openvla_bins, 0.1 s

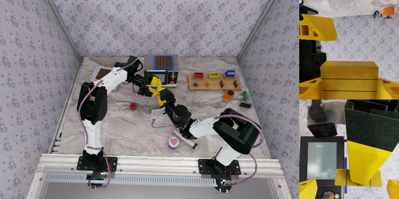R 55 -26 867, -48 -75 47, -3 -52 -85, 74. L 43 -56 876, 92 38 7, 30 -82 49, 50. Camera 906, -2 -53 -85

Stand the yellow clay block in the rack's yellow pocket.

128 127 128 128 127 129 206 128 128 128 128 128 128 104
